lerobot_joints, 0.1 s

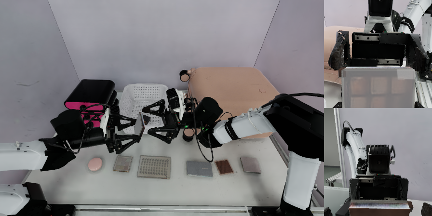R joints 51 109 57 75 -51 17, 195 46 309, -23 94 24, 97 24 -1, 91. L joints -46 67 24 43 31 -3, 185 89 275, 23 -97 0, -97 -23 5, 67. Camera -166 0 682, 75 1 -67, 1 -100 0
{"right_j1.pos": 51.4, "right_j2.pos": 109.4, "right_j3.pos": 56.5, "right_j4.pos": 74.7, "right_j5.pos": -50.6, "right_j6.pos": 17.1, "right_grip.pos": 99, "left_j1.pos": -45.6, "left_j2.pos": 67.1, "left_j3.pos": 23.9, "left_j4.pos": 42.8, "left_j5.pos": 31.0, "left_j6.pos": -2.7, "left_grip.pos": 73}

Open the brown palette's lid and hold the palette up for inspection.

{"right_j1.pos": 51.4, "right_j2.pos": 109.4, "right_j3.pos": 56.5, "right_j4.pos": 74.7, "right_j5.pos": -50.6, "right_j6.pos": 17.1, "right_grip.pos": 99, "left_j1.pos": -47.2, "left_j2.pos": 68.8, "left_j3.pos": 24.1, "left_j4.pos": 50.8, "left_j5.pos": 28.2, "left_j6.pos": -3.0, "left_grip.pos": 60}
